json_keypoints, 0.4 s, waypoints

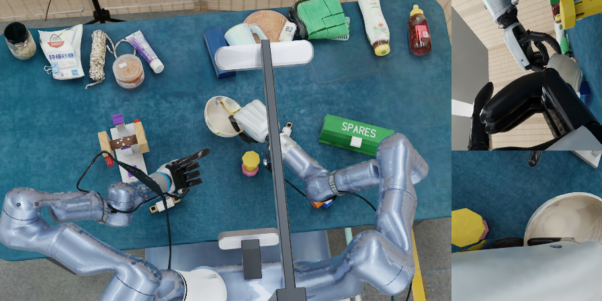R 430 -12 88, 1 47 -88, 80 52 29, 4, tips -4 100 106, -21 103 138, -25 79 89, -39 79 74, -58 82 68. L 356 79 147, 59 -79 17, 31 4 -95, 94, tips 8 70 140, 21 154 145, 24 77 86, 39 75 74, 56 75 66. Camera -133 70 1474, 35 -3 -94, -8 -100 0
{"right": {"points": [428.6, -68.1, 194.3, 420.4, -18.3, 84.8, 439.8, -5.7, 91.7], "thumb": [-3.9, 100.2, 106.5], "index": [-21.4, 103.3, 138.4], "middle": [-24.7, 79.2, 88.7], "ring": [-39.1, 79.3, 73.8], "little": [-57.5, 82.3, 68.0]}, "left": {"points": [284.9, 173.7, 127.4, 374.0, 81.4, 93.3, 338.3, 77.1, 201.2], "thumb": [7.6, 69.7, 140.1], "index": [20.7, 154.4, 144.6], "middle": [24.1, 77.2, 86.3], "ring": [39.4, 74.6, 74.2], "little": [56.2, 75.5, 65.9]}}

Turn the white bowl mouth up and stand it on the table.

{"right": {"points": [447.0, -11.4, 183.7, 465.6, -7.3, 64.8, 479.5, 6.4, 69.1]}, "left": {"points": [284.7, 172.7, 127.8, 374.8, 80.3, 90.7, 336.2, 75.6, 205.0], "thumb": [7.6, 70.2, 139.9], "index": [20.8, 154.1, 144.6]}}
